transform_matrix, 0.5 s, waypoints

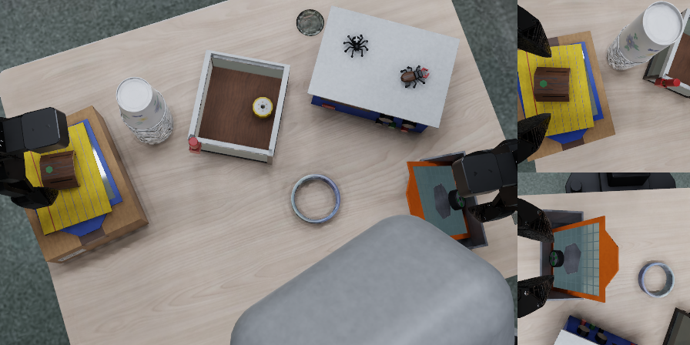R 200 -298 132, 2 25 -97, 99 -12 -1, 43. L 428 285 152, -4 -27 -96, -99 14 0, 72. Camera 157 50 1233, 15 -5 -99, -31 -95 0
right matrix: 0.115 0.993 0.024 0.200 0.962 -0.118 0.246 -0.298 0.247 -0.006 -0.969 0.132; gripper: 0.043
left matrix: -0.137 -0.990 -0.036 0.428 -0.953 0.141 -0.267 0.285 0.270 -0.002 -0.963 0.152; gripper: 0.072

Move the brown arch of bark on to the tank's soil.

right matrix: 0.117 0.993 0.024 0.200 0.962 -0.119 0.244 -0.298 0.245 -0.005 -0.970 0.132; gripper: 0.044
left matrix: -0.137 -0.990 -0.037 0.428 -0.955 0.142 -0.259 0.283 0.261 0.000 -0.965 0.102
